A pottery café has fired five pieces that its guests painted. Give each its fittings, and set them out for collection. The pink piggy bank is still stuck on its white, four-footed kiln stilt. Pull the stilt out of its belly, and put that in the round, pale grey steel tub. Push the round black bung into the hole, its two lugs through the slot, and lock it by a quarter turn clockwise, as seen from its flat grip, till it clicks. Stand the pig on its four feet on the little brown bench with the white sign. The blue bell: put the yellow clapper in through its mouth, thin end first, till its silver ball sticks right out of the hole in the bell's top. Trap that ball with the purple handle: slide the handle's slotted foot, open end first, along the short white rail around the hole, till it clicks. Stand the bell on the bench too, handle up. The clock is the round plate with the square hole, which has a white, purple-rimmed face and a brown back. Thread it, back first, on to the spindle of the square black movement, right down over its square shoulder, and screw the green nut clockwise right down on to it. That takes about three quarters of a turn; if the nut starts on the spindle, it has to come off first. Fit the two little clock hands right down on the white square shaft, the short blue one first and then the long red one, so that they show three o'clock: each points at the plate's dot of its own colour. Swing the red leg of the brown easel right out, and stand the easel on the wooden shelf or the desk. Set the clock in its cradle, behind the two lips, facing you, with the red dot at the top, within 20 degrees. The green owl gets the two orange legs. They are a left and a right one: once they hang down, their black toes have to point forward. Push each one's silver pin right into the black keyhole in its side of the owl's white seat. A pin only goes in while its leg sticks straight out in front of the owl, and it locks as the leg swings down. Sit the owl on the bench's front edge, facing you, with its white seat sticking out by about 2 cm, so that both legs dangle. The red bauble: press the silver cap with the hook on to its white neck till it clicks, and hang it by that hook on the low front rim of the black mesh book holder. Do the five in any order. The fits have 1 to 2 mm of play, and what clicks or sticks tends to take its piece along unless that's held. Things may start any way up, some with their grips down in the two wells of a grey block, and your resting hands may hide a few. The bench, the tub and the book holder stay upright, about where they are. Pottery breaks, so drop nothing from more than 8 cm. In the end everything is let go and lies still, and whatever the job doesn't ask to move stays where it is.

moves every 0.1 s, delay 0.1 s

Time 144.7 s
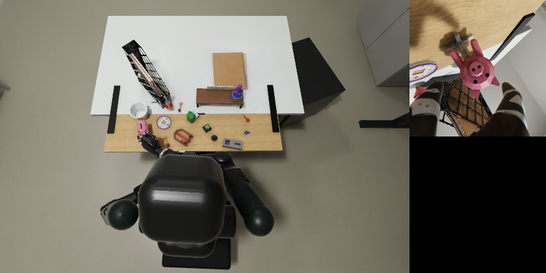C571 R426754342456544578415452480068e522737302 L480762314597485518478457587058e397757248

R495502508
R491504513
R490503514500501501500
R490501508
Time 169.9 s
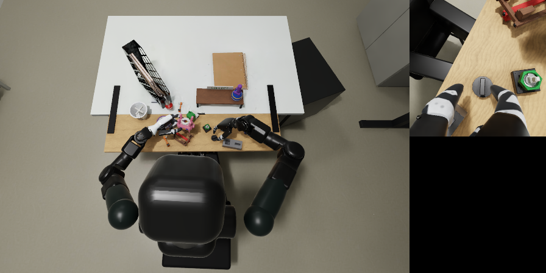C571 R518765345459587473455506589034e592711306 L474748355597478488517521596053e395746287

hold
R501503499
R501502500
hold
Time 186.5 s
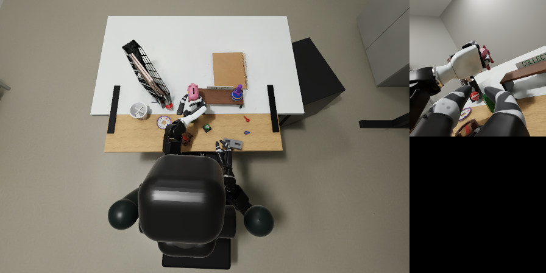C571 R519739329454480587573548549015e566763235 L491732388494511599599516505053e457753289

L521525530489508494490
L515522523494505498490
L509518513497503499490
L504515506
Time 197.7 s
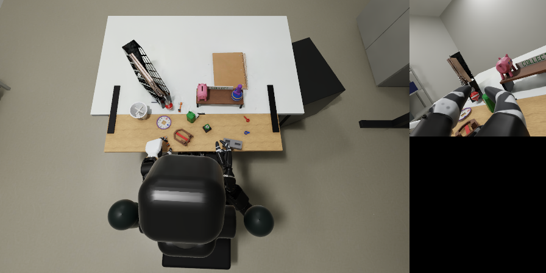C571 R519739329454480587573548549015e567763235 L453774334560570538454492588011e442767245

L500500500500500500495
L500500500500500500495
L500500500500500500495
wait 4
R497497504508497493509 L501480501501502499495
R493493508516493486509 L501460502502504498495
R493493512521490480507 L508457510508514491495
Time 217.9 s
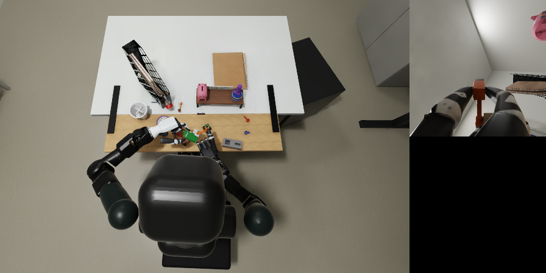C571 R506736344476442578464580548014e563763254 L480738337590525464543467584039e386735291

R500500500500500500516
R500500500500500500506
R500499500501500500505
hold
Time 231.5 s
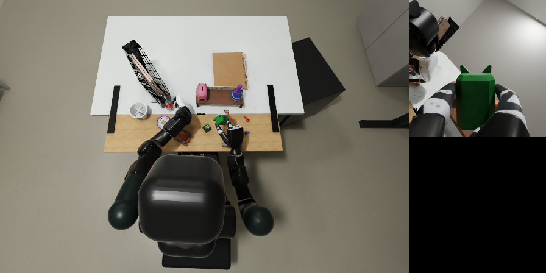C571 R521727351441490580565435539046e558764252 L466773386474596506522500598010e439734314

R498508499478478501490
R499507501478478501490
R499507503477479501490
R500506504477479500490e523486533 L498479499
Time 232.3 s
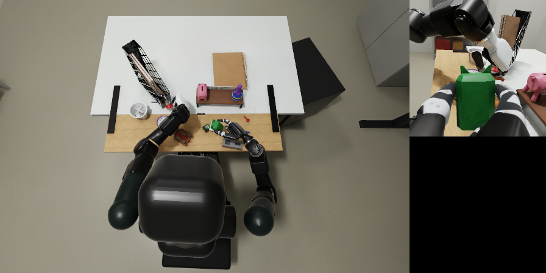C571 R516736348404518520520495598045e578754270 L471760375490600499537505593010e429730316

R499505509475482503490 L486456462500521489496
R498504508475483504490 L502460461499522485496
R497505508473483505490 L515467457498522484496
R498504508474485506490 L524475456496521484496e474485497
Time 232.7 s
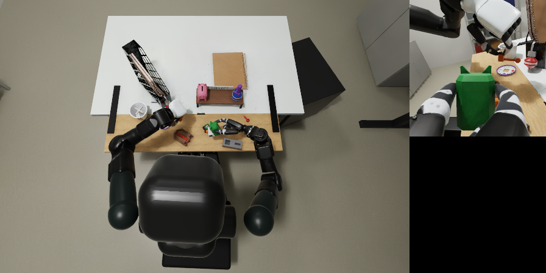C571 R514740348401513490494529596045e581747282 L471747360505600493561502579010e410723317

R500502510477488506490 L529478456496521484496e479483500
R499501509480491505490 L530481461497519487496
R496501507483493505490e498480523 L538483461497519486496
R497500506488496503490e502483517 L544488462496519486496
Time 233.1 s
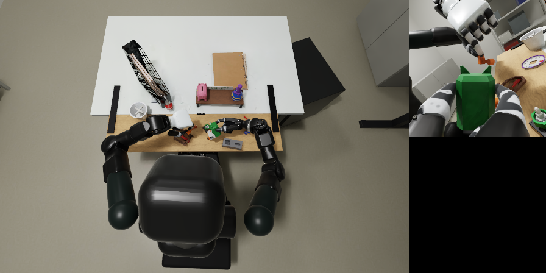C571 R513743348405494471473559576045e582739293 L484739339524595477583493555010e405721316

R501500507492499500490 L547492463496517486496e514500506
R502497506497500500490 L539501475497512489496e512498506
R501498503 L528507488499509494496
R500498501e507490505 L513507503501505497496
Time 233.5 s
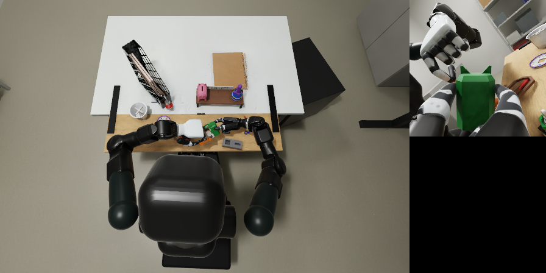C571 R513743350405492470471563572045e582735296 L499739327532588466590482539010e410723317

Re509489505 L502507511
R503499505 L497504511
R502498503 L498501506e495493502
L499500503e496493502
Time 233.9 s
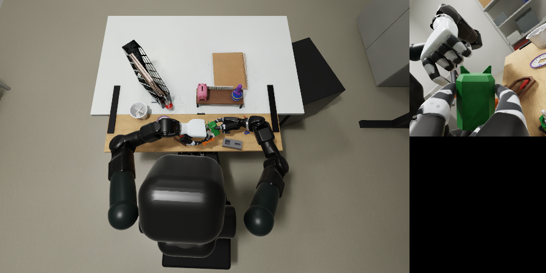C571 R513743350405492469471563572045e583734297 L500741329533588465591481537010e411723317

R499502499 L498499504
L499497504
L500497503
L500498502
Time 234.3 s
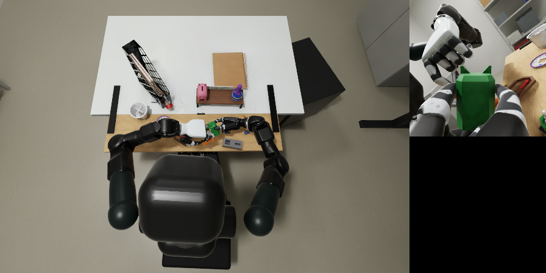C571 R513743350405491469471564572045e584733297 L500741330533588465591481537010e410722317

L500499502
hold
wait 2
L500503499503498501496
L500506498505497501496
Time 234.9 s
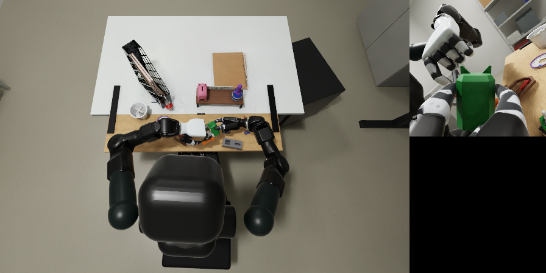C571 R513743350405491469471564572045e584733297 L500741331533589469590480538010e410722317

L500508495505497500496
L499507495e495500498
L500505495e496496501
L498502499
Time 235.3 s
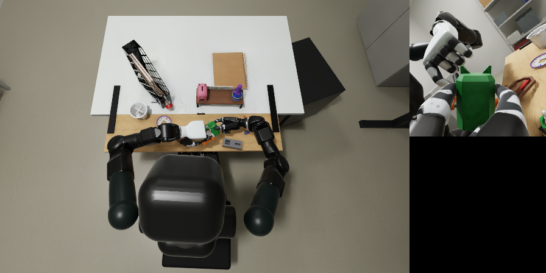C571 R513743350405491469471564571045e584733297 L500743330534590474589478540010e409723316

hold
hold
hold
hold
hold
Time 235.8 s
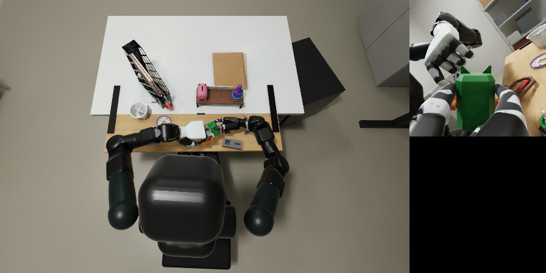C571 R513743350405491469471564572045e584733297 L500743330534591474589478540010e408723317

hold
L500499501
L500498501501500500496
hold
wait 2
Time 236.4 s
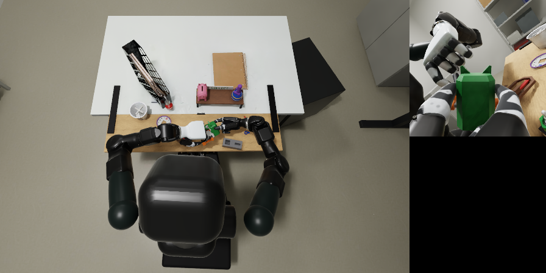C571 R513743350405491469471564572045e584733297 L500743330534590474589478540010e408722317

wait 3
L500501501500500499496
L500502502500500498496
L499502503
L498503504
L497504505
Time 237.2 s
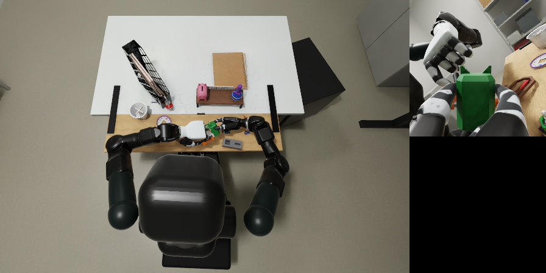C571 R513743350405491469471564572045e584733297 L500743330535590475589476539010e408722317

L497504505e494492502
L497505505e494490502
L496506506
L497506507
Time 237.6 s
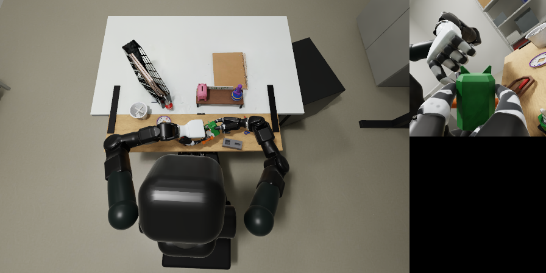C571 R513744350405491470471564571045e584733297 L499744332536590475589476539010e406721317

L498505506
L498503504
L498503502e497495501
L498502502e497495501
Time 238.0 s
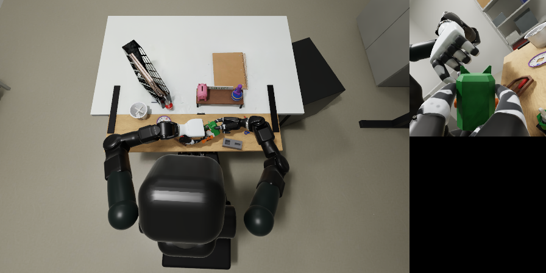C571 R513744350405492470472564571045e584733297 L499745333536590474589475539010e406720317

L498502502
L498502502
L498502502
L498502502
L498502501
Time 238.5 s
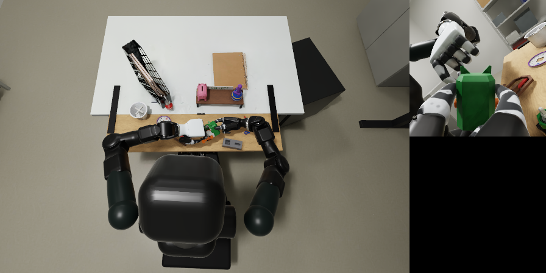C571 R513744350405492470472564571045e584733297 L499745333536590474589475539010e406719317

L500500500
hold
hold
hold
hold
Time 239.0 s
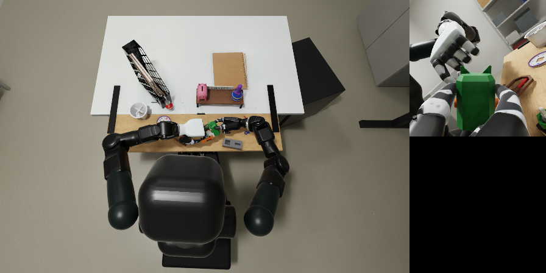C571 R513744350405492470472564571045e584733297 L499745333536590474589476539010e405720316

L501504496504494491496
L502508493508486483496
L504513486506484478496
Re507491504 L506514483505485478497
Re508488505 L507514484505484478497
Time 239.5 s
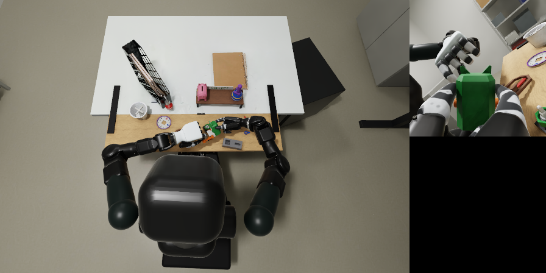C571 R514744351405492471473564572045e585733297 L499747333557582494573453549009e402733306

R502498501 L509514485505484477497
R501497502 L511515486504484477497e525559427
L511517487504484478497e535555421
R499502500e506491503 L509513489499490485497
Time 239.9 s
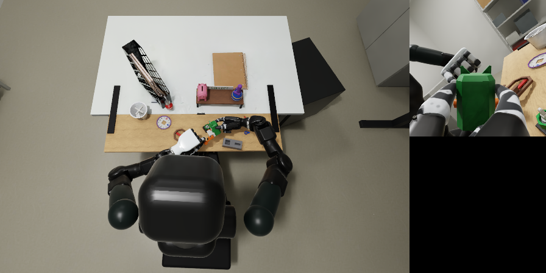C571 R514743351405492470472563572045e587730298 L502751331578558521540426555009e404752284

Re506491503 L506509490496497493497
R501495503 L504500496
R501495503 L504498498
L503499498
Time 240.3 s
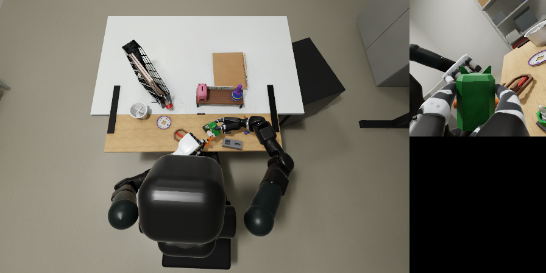C571 R514744350405493470472564571045e587729299 L502753330581554523533426559009e409758274

L503499498
L502500498
L502500498
L501500498
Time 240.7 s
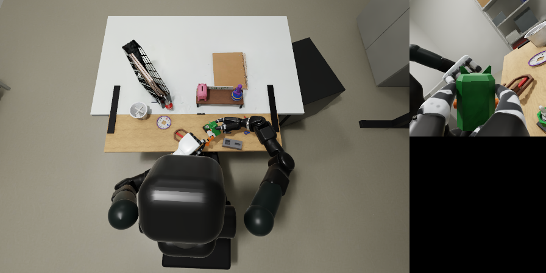C571 R514744350405492470472564571045e588728299 L502753330581554523532426558009e409759273

hold
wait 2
L501500499500501500533
L501500499500501500533
L500499500500500500516
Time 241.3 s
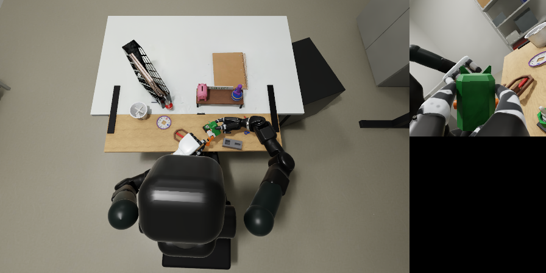C571 R514743350405492470472564571045e588728299 L503754329581554522534426558028e409759273

R500503499 L499498503
R500503499 L499498502
R500503499 L499498502
R500502499 L499498501
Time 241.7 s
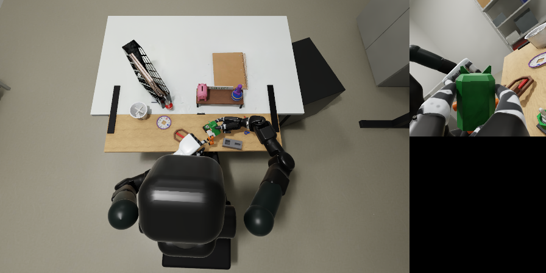C571 R514743351405492470472564572045e588728299 L503754329581554522534426558029e408758273

R500502499
hold
L490485494
L480469487
L463462486498500496540
Re505490504 L450465489496499492540e469494471
R503489495511495498490e512480507 L440472496491497493527e465490469
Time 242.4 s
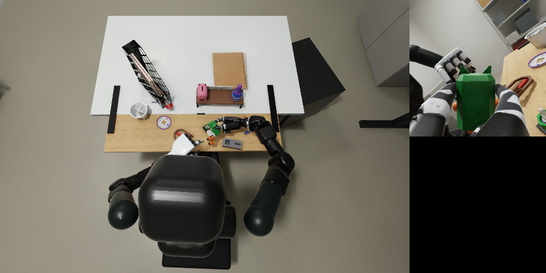C571 R513744350405491470471564571045e589726299 L492740324584550519530427561064e400755271

R509475492523491496490 L438476498484496493513
R498467491531488498490 L439476505479497495507
R486473487533485499490 L441474511475498496500e459467506
R469481486533484500490 L451477518473499498500e470468520
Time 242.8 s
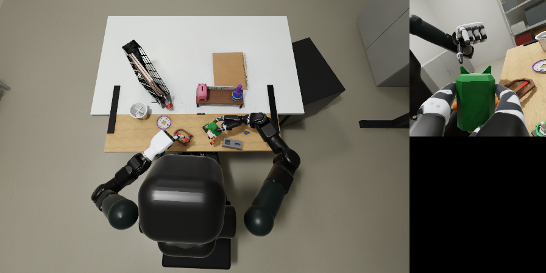C571 R512736346411512456462536585045e590721302 L470732324589545502523451584074e386747269

R457485485532483501490 L461479522471500499500
R445491485529482502490 L474487526470503502500
R438496486527482503490 L483489529471505504500
R441499487521484504490 L495492531471507505500e506468557
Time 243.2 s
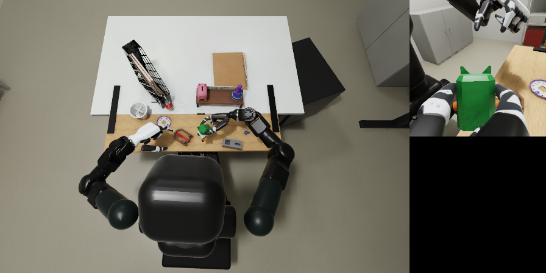C571 R498734342421533448446503584045e583719308 L460728330589542480527489596074e379736279

R447499488515487504490 L502494532471508505500e512466559
R461500492509492502490 L512496533471509505500
R471499494505495502490 L519499534471510506500
R484499496502497502490e484506501 L527501533472511506500
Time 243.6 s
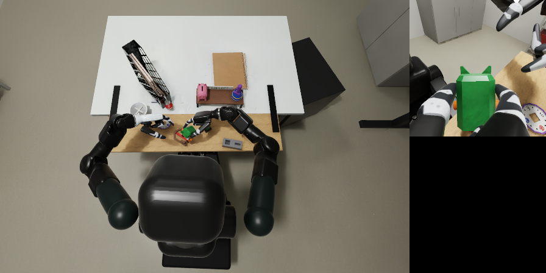C571 R480735339428543445434486574045e569719314 L461730341581534453536535587074e385724299

R493499497e491507499 L533504532473511507500e549461559
R497501495 L535506524479510506500e546464548
R500504495 L531507518485508508500
R500503496 L521505505493504505500
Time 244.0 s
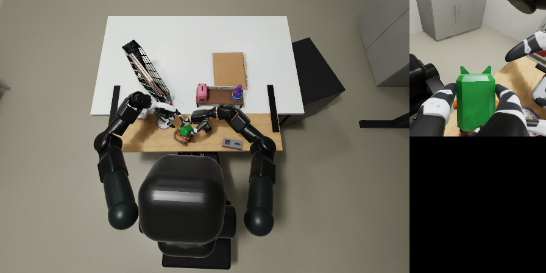C571 R478734340428543445434483573045e566720315 L472735351570520431540568561074e401713318

R500502498 L514504495
R500501498 L505502494
Re498504498 L500502496e493495499
Re498504498 L498501499e493493499
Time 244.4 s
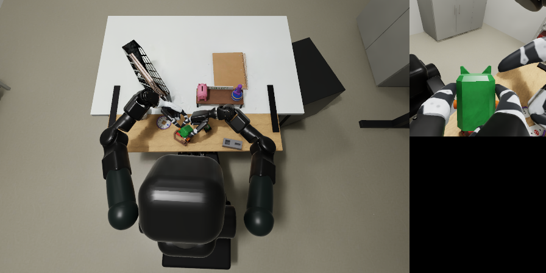C571 R479734340429543445434484573045e566720314 L477735349569519430541570559074e406711321

L496502501
L498499501
hold
hold
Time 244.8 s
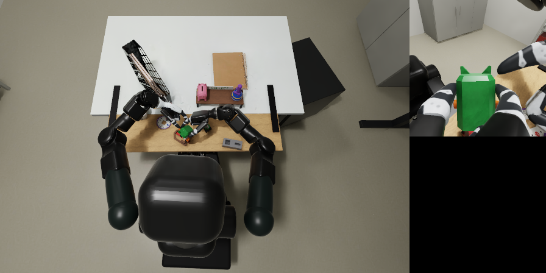C571 R478735339429543444433484573045e566721314 L476736349568520430540570559074e405710321

hold
hold
hold
hold
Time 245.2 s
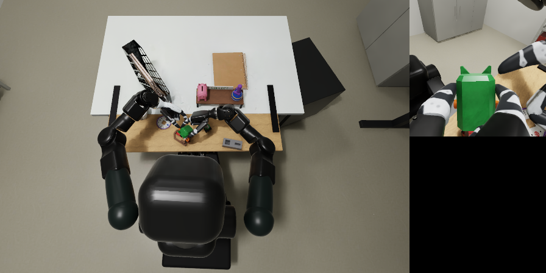C571 R478735339429543445434484573045e566721314 L476736349569520430540570559075e405710321

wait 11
L503501495
L506501490501500499500
L506502488
L503504491e491493498
L501504493e490488499
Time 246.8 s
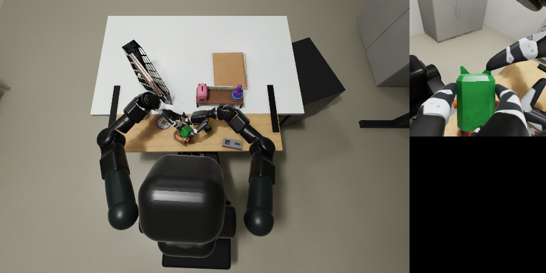C571 R478735339429543445434484573045e566721314 L479736345569518430542568560075e403710320

L498506495
L500503495
L501503495
L501503495e495489501
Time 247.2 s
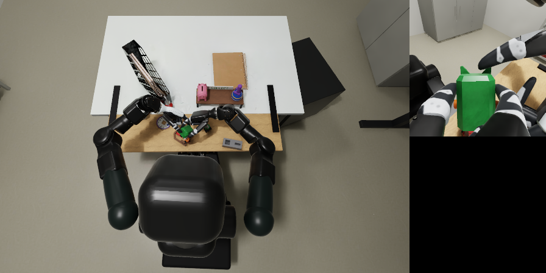C571 R478735339429543445434484573045e566721314 L479737344568521430542568561075e401707320

L501503496e494486501
L498504499501500502460
L499500501502500501460
L500500501501500500460
